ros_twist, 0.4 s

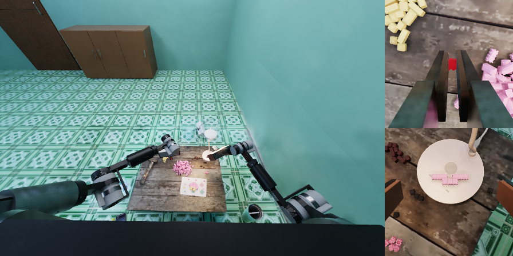R 660 -146 103, 45 26 -86, 50 -86 0, 74. L 650 163 58, 14 2 -99, 17 -98 0, 6. Base. Camera 133 0 940, 69 0 -73, 1 -100 0

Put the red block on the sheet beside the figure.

right_twist: {linear: {x: 0.000, y: 0.000, z: 0.000}, angular: {x: 0.00, y: 0.00, z: 0.00}}
right_gripper: {position: 0.074}
left_twist: {linear: {x: 0.000, y: 0.000, z: 0.038}, angular: {x: 0.00, y: 0.00, z: 0.00}}
left_gripper: {position: 0.001}
cmd_vel: {linear: {x: 0.000, y: 0.000}, angular: {z: 0.000}}
